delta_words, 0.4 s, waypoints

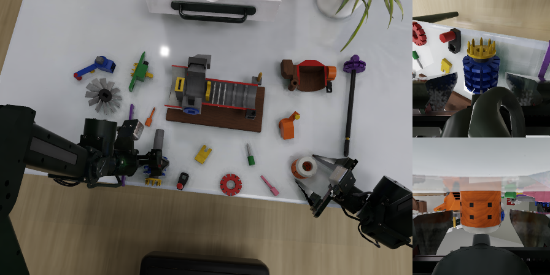R 257 741 101, -74 26 62, -64 0 -77, 77. L -133 737 115, 51 85 13, -86 51 8, 80. Camera 773, 0 97 24, 100 0 0

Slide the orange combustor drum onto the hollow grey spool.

R right 2 down 2 tipright 1 close 40 L right 0 tipaway 0 close 40
